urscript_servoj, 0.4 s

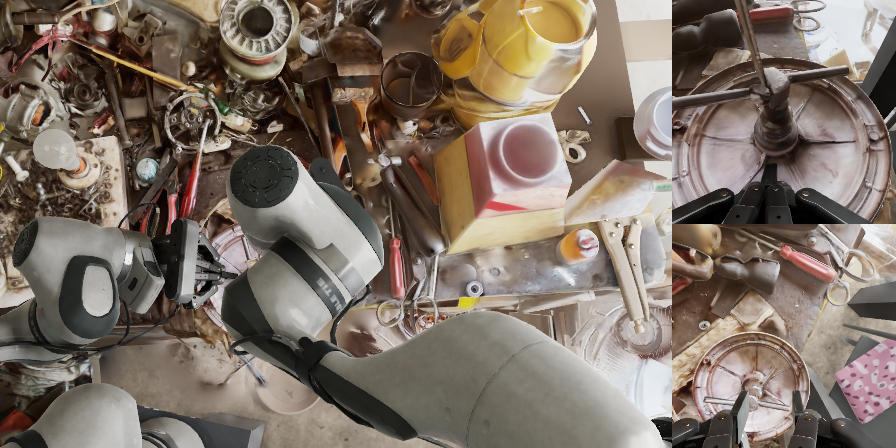R joints 30 13 25 -116 -5 124 105, 338 153 209, -6 -4 -100, -76 -65 7, 40. L joints -77 -47 121 -165 20 164 105, 316 270 30, 11 -67 -74, -99 -15 0, 0. Camera 187 60 1212, 21 4 -98, 20 -98 0
servoj([0.5160, 0.2319, 0.4308, -2.0265, -0.0794, 2.1663, 1.8347]) # right
rq_move(141) # right
servoj([-1.3408, -0.8208, 2.1194, -2.8713, 0.3451, 2.8587, 1.8261]) # left
rq_move(255) # left

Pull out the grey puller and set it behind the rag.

servoj([0.5696, 0.3648, 0.4293, -1.8460, -0.1094, 2.0900, 1.9617]) # right
servoj([-1.3529, -0.8152, 2.1294, -2.8656, 0.3496, 2.8602, 1.8225]) # left
